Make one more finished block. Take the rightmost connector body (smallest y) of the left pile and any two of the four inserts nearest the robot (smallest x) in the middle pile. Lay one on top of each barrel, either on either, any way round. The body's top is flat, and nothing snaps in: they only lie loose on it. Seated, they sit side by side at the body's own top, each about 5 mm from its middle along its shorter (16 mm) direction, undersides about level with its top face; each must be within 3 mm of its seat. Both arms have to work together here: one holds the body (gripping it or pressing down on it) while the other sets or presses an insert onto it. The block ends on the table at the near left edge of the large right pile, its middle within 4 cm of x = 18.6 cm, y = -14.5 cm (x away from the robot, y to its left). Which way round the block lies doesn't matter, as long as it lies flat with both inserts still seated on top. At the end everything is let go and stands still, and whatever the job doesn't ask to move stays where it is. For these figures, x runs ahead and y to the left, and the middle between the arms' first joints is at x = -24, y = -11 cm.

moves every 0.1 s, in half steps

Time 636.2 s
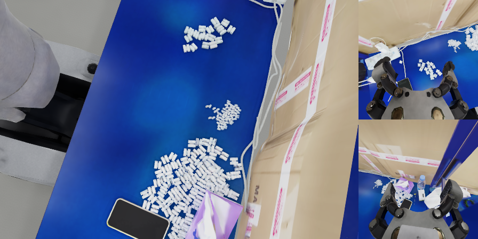C578 R491615195597526498498499400121e379645236 L536648364568560458448500415120e419638394

R501504506500500502500 L498502499502504500500
R503510514499498506500 L497506497502508500500
R507522531499496513500 L492512494506520501500
R512528542498496519500 L486518491510528500500
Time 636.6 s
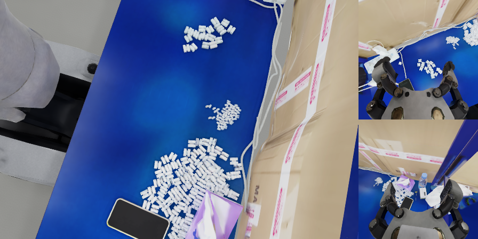C578 R492619199594533498499499400121e379644235 L535649362564561453439503421120e420637397

R517538562498492525500 L483526490514538499500
R521544573497490530500 L478534487516546498500
R526558591495490532460 L474538486518556500460
R528564602496490534460e522492470 L471542482520562499460e544446580
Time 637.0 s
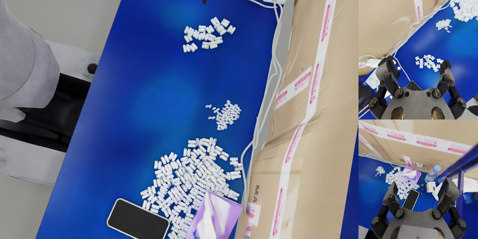C578 R496630214585553502504498400100e384644233 L529655358545566440415512449098e426630408

R531568612498488533460e530488464 L474544484522564499460e556416604
R530572610496488534460 L468550485524564498460
R530574610496488536460 L466550486526564498460
R531572612496488536460e576490490 L462554488527566500474e609350562
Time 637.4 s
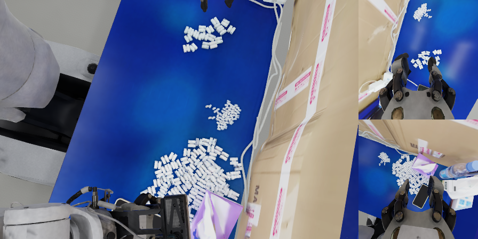C578 R502646236568573506511498401042e394642229 L523664353518574435402520496043e440609426

R533570611498488533463e579472461 L465552490527566500489e614372520
R530572608496488534476 L467550491528570497500e612394488
R528574602493490532490 L465548492528576497500e613408465
R530572600493490530500e602452488 L466550494530580497500e611424447
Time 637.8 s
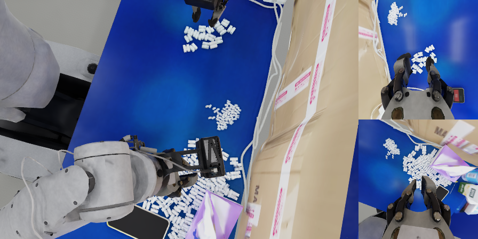C578 R507661258548588509517500402012e411635223 L516673348493582443409519538036e459593425

R531572604496492526500e592468525 L464552496532584496500e603442432
R534570601494492520500 L468550493532584496500e593460422
R530570602497494515500 L476540487526566496500
R528566600498496511500 L479536482519552495500
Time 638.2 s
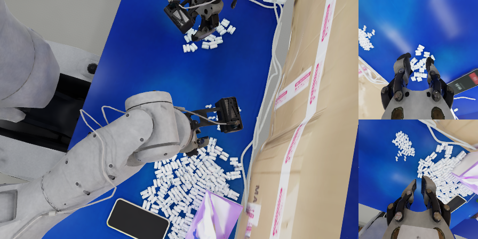C578 R514676279535593508521501402012e426631233 L509683347472591470442509581036e475586412

R523560589499498506500e543488562 L475534483516544498500
R521554581e536486555 L477530483512538499500
R519546563 L483526488510530500500e532482451
R514542558 L485522489508524500500e526482455
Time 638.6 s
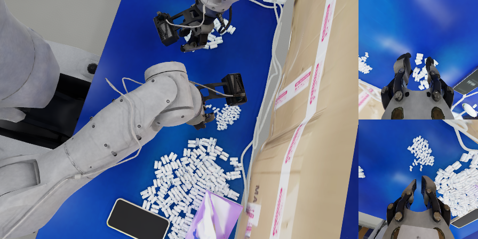C578 R518687295533594509522501402012e432630245 L504689343467593485465502594036e481585402

R513532544 L493518496506516499500
R509526537 L493514496504510499500
R507516523 L493510497
R504510516 L493508497
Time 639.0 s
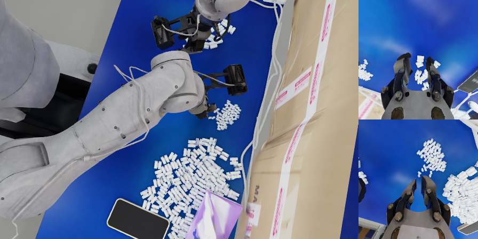C578 R519691301533594509522501402012e434629252 L503691342467594490471500596036e483584398

R503504505 L496504501e506486492
Re508492498 Le506486492
Re507492496 L503500503
R503498495
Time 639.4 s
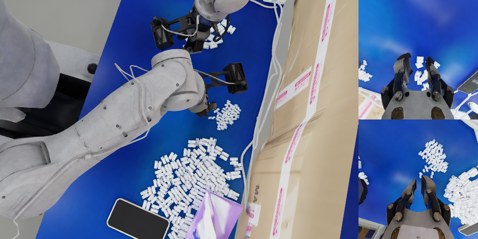C578 R519692302533594509522501402012e434628252 L502691342467594490471500596036e484583397

hold
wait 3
R502506500 L500506500
R502512500 L502512500
R500520500 L502520500
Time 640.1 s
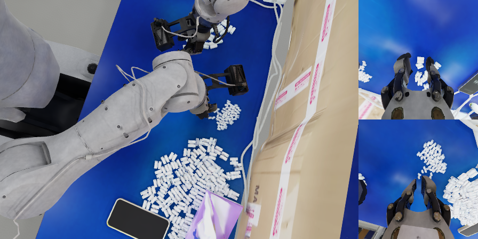C578 R520693301534594508522501402012e434628252 L503693342467594490472500596036e484584396

R498524500 L502524500
R496524501 L500522502e506498484
R497518503 L500518502e506494484
R497512505 L503510505
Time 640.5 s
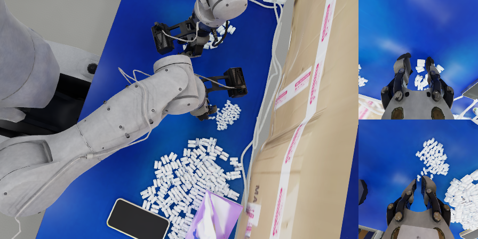C578 R520696301534594508522501402012e434628253 L503697342467594490472500596036e485585393

R497510503 L502506501
R497508503
R497506503 L500504500
R497504505
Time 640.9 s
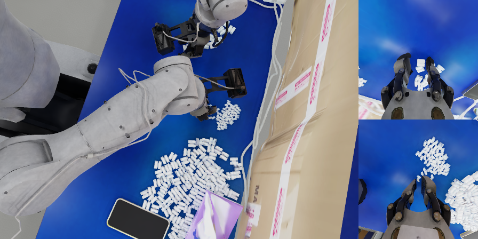C578 R520697301534594508522501402012e434629253 L503698342467594490472500596036e485585392

R497504505 Le505490495
R497504503 Le505490495
R497504503 L503498503
R497504503
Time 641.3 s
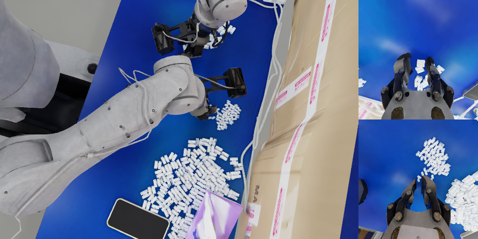C578 R520697301534594508522501402012e434629253 L503698342467594490472500596036e485584391

R497504503
R497504503
R497504503
R496504501
R496504501
R498504500
R498504500499500502488 L500500500500500500464
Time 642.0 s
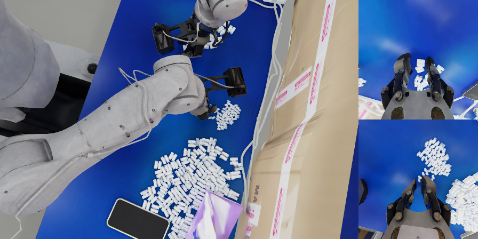C578 R520697301534594508522501402008e434629253 L503698342467594490471500596029e485584392

R498504499499500502488 L500500500500500500464
R498502499 L500500500500500500479
R497502497 L500500500500500500484
R497502497 L500500500500500500484
R498502499 L500500500500500500484
R498502499
R497502497
R497502497
R498502499
R498490499 L500488500
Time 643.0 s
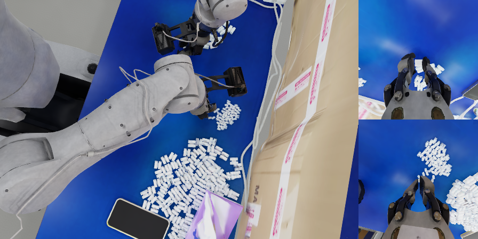C578 R520697301533594508522501402004e434628254 L503697342467594490471500596017e485583392

R497478497 L500476500
R501470498 L502472500
R506468499 L500474498
R505480497 L500484498
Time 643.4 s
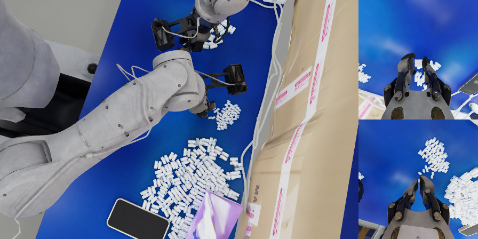C578 R519693302532594508522501403004e435628252 L503693342467594490471500596017e485580393

R505490497 L500494498e503488495
R503496495 Le503490495
R503496497
R503496497
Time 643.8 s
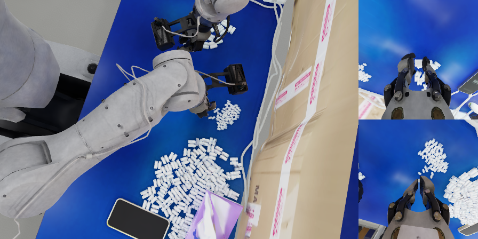C578 R520693301532594508522501403003e435628252 L503692342467594490471500596017e486579393

R503496497
R503496497
R503496497
R501498498
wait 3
R492498492503496495497 L502500500500494500490
R482498484504492493497 L501500498500490500490
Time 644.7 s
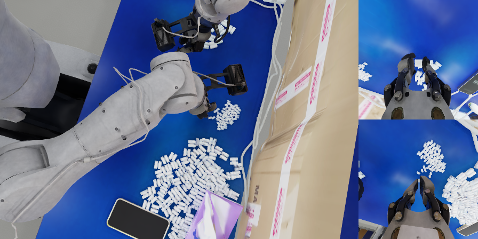C578 R519692300535593509524501403003e432629248 L503692342467594489469500595017e485579393

R454500464511480485497 L497500488500478500490
R434496448515470478497 L497500478500466500490
R417500429517466475497 L495500462499454502490e495510512
R413496428519462475497 L495502452499446502490e494510510
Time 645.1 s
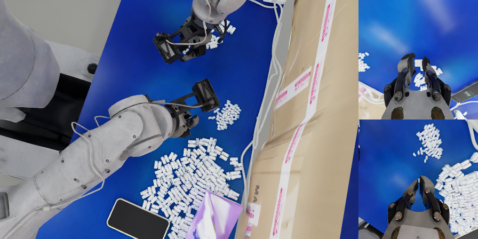C578 R506690290545584529547505412003e414635227 L503692335472594480443501582017e484582396

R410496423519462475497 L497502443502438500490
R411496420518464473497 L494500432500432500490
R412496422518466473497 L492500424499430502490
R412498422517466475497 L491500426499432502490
